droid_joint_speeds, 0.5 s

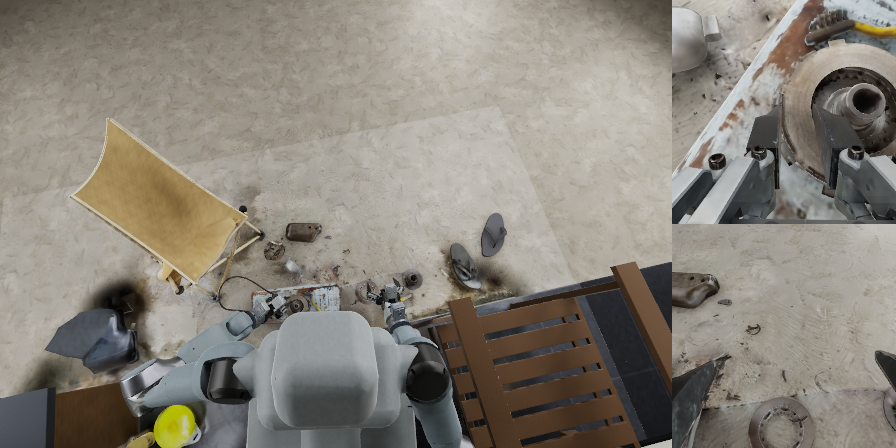R joints -115 71 27 122 13 -15 2, 281 -199 246, 77 15 -62, 16 -99 -3, 101. L joints 79 -34 15 -95 -21 3 7, 232 171 90, 37 -52 -77, -81 -59 0, 20. Camera 65 -17 1612, 31 -1 -95, -3 -100 0

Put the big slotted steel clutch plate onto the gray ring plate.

[0.00, 0.02, 0.01, 0.00, 0.01, 0.02, 0.02, 0.00, 0.01, 0.03, -0.01, -0.05, -0.02, 0.01, -0.01, 0.66]
